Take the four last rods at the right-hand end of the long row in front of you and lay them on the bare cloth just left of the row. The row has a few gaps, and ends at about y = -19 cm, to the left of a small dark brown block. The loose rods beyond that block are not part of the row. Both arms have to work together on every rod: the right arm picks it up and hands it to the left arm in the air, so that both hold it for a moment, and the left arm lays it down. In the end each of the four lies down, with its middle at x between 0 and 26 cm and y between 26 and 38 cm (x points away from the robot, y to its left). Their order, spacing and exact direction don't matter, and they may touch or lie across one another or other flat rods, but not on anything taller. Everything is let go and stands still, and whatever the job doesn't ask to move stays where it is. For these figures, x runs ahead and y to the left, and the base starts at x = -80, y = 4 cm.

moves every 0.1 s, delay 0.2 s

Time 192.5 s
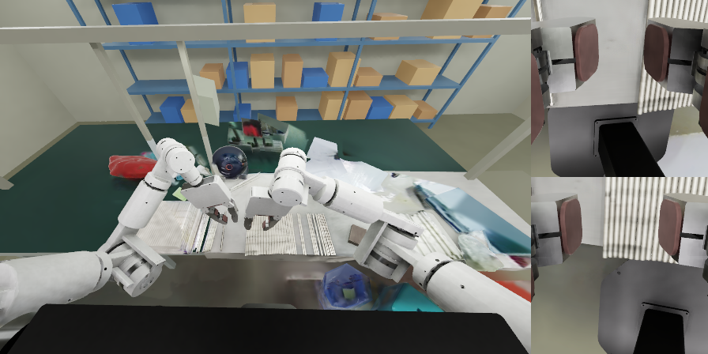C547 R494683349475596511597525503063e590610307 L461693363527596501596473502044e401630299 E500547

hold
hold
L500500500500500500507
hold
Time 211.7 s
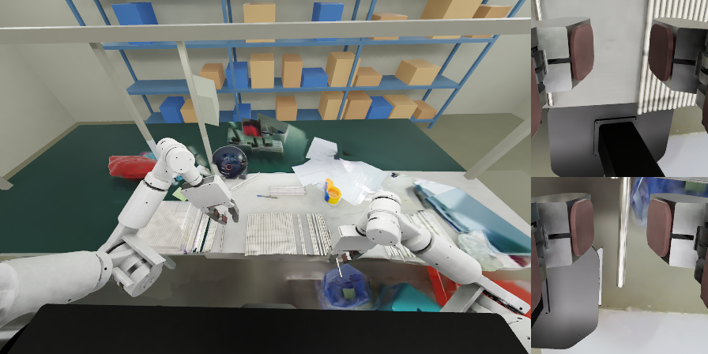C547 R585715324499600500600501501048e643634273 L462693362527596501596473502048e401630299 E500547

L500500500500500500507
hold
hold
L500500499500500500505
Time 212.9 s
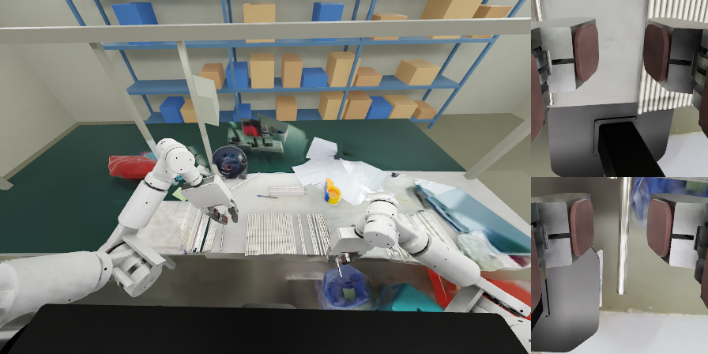C547 R586719324500600500600500499046e643635271 L462693362527596501596473502046e401630298 E500547

R500506499499501500500
R501506500 L500500500500500500507
R500503500
R500503500e494505494
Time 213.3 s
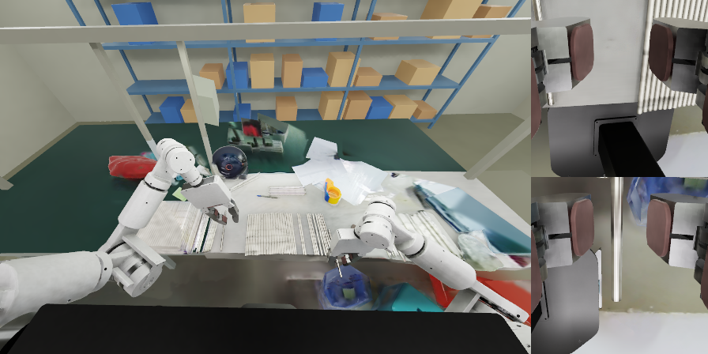C547 R587722324500600499600500497046e641637269 L462693362527596501596473502048e401630298 E500547

R500504500e493506493 L500500500500500500507
R499505499
R500504500
R500503500 L500500500500500500505
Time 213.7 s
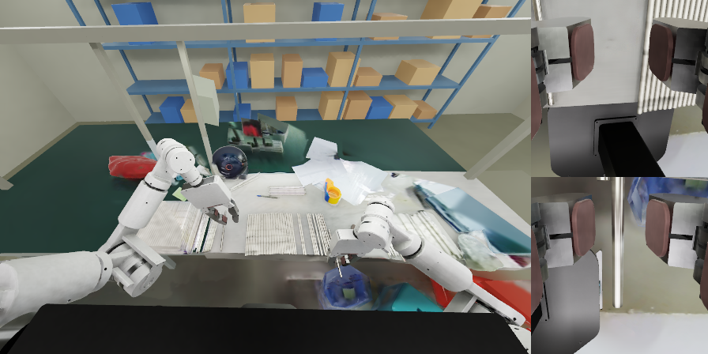C547 R587723324500600499600500497046e639638268 L462693362527596501596473502046e401630298 E500547

R500503500
R500503500
R500502499e494505494
R500502499e493505493 L500499500500500500506
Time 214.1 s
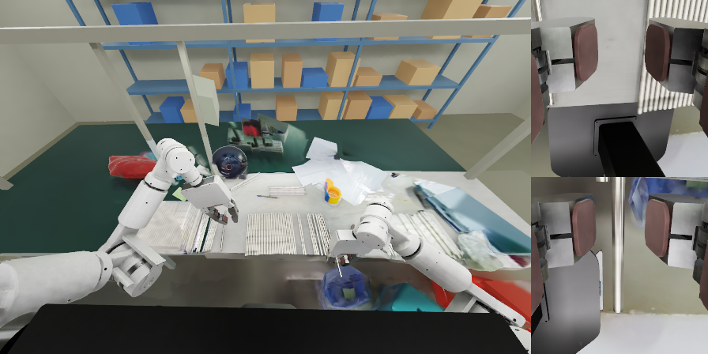C547 R586725324500600499600500497046e639639267 L462693362527596501596473502044e401630298 E500547

R498502499
R500501501
R500500502 L500500500500500500506
R500500502
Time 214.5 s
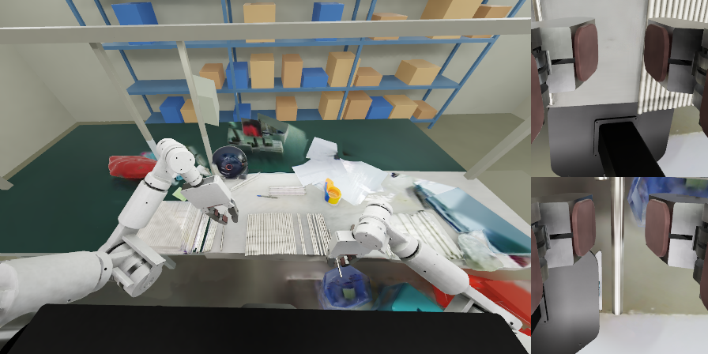C547 R587726324500600499600500497047e638640266 L462693362527596501596473502046e401630298 E500547

R500500502
Re494503497 L500500500500500500508
R500500502e493504496
R498500502
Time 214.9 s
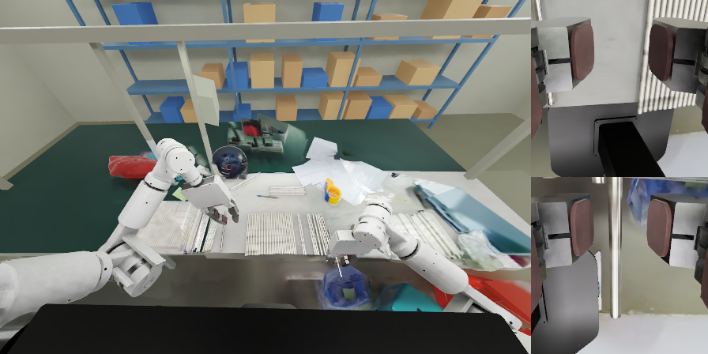C547 R587726325500600499600500497048e637640266 L462693362527596501596473502048e401630298 E500547

R499500502 L500500500500500500507
R500500502
hold
L500499500500500500506
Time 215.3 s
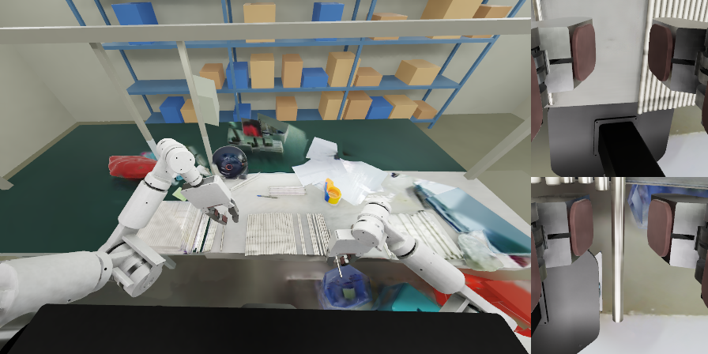C547 R587726325500600499600500497048e635641266 L462693362527596501596473502045e401630298 E500547

hold
hold
hold
hold
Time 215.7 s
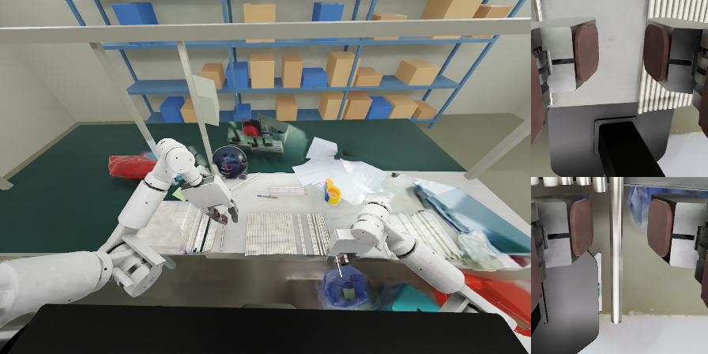C547 R587726325500600499600500497047e635641266 L462693362527596501596473502044e401630298 E500547

hold
hold
L500500500500500500505
hold
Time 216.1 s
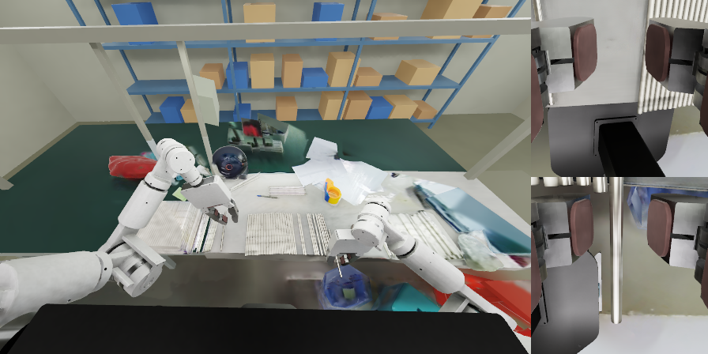C547 R587726325500600499600500497046e635641266 L462693362527596501596473502047e401630298 E500547

hold
L500500500500500500506
hold
hold
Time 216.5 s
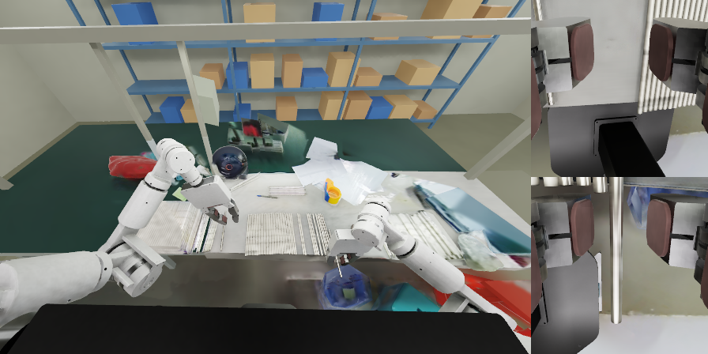C547 R587726325500600499600500497046e635641266 L462693362527596501596473502047e401630298 E500547

L500500500500500500507
hold
hold
L500500500500500500506
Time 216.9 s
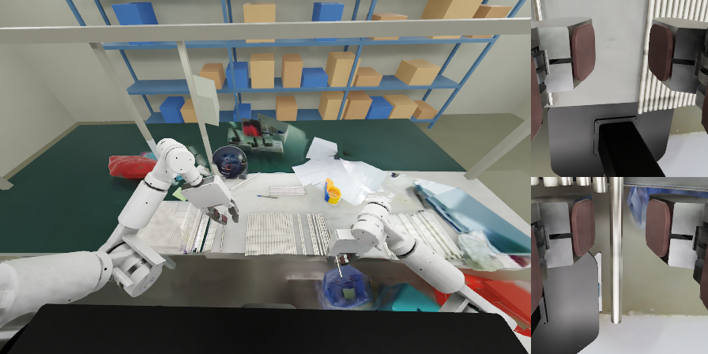C547 R587726325500600499600500497045e635641266 L462693362527596501596473502045e401630298 E500547

hold
hold
L500499500500500500505
hold
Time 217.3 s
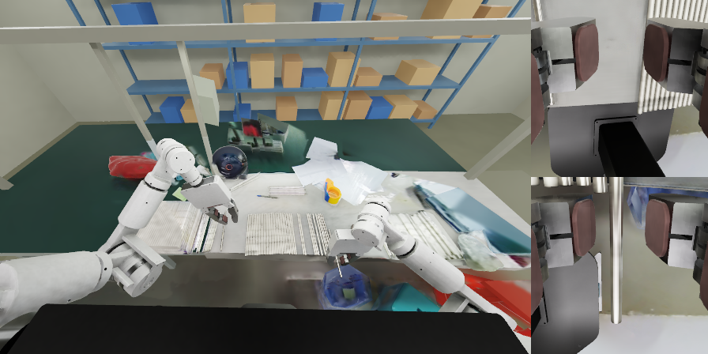C547 R587726325500600499600500497046e635641266 L462693362527596501596473502045e401630298 E500547

hold
L500500500500500500505
hold
R500500501
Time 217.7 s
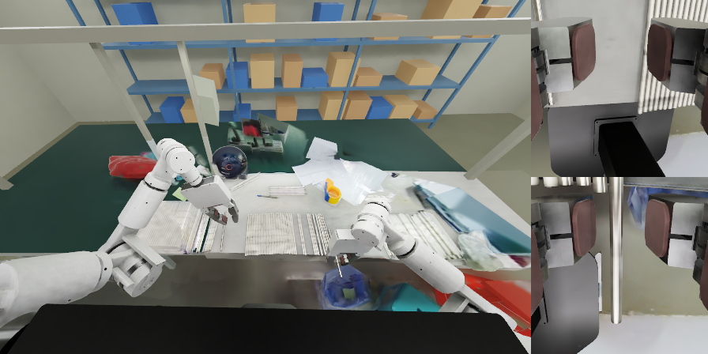C547 R587726325500600499600500497046e635641266 L462693362527596501596473502048e401630298 E500547

hold
R500499501
R500500502
R500500502
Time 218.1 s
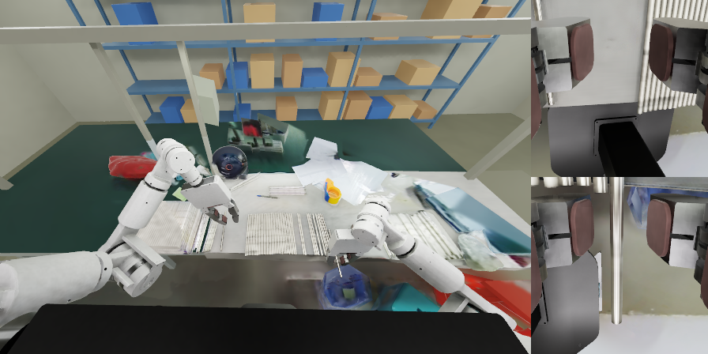C547 R587726326500600499600500497047e635641266 L462693362527596501596473502047e401630299 E500547

R500500502e495503497 L500500500500500500505
R500500502e494503496
R499500502
R500499502 L500500500500500500508
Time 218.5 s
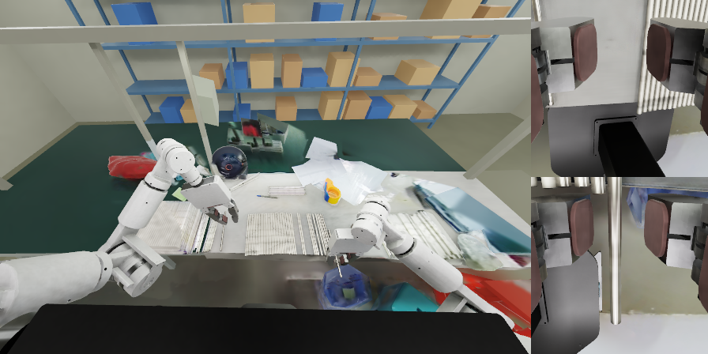C547 R587726326500600499600500497046e634641266 L462693362527596501596473502045e401630298 E500547

R501498503
R501499502
R500500500 L500500500500500500507
R500500500
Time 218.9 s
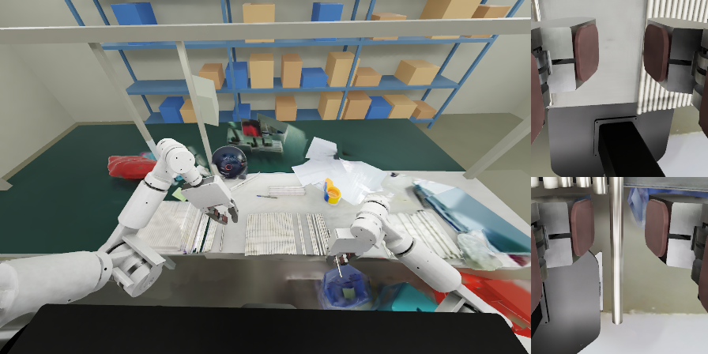C547 R586726326500600498600500497047e633641266 L462693362527596501596473502046e401630298 E500547

hold
L500500500500500500505
hold
hold
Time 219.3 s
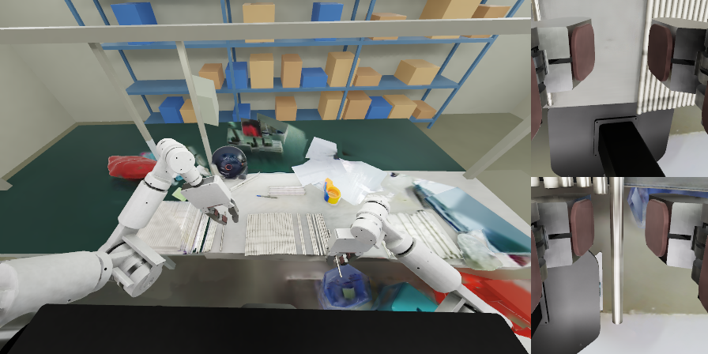C547 R586726326500600498600500497047e633641266 L462693362527596501596473502048e401630298 E500547

R500500501500500500493
R500500500501500501493 L500499500500500500506
R500499500501499501496
R501499500500499500493
